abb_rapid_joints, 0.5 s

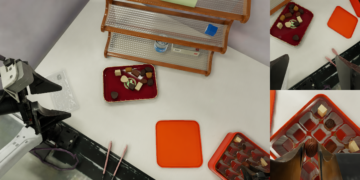R joints -42 80 46 -40 -53 -72, 267 -394 100, 67 47 -58, 58 -81 2, 22. L joints -2 35 69 -68 35 5, 135 213 319, 70 -56 -44, -50 -83 24, 86. Camera 150 -2 761, 23 14 -96, 51 -86 0
T_ROB_R: MoveAbsJ [-41.6,79.8,45.8,-39.7,-52.6,-71.5], vmax, fine, tool0;
T_ROB_R: g_MoveTo 21.8;
T_ROB_L: MoveAbsJ [-1.8,35.1,69.0,-67.6,35.1,5.3], vmax, fine, tool0;
T_ROB_L: g_MoveTo 86.2;

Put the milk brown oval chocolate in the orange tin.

T_ROB_R: MoveAbsJ [-40.9,82.3,42.0,-35.0,-52.3,-71.4], vmax, fine, tool0;
T_ROB_R: g_MoveTo 15.9;
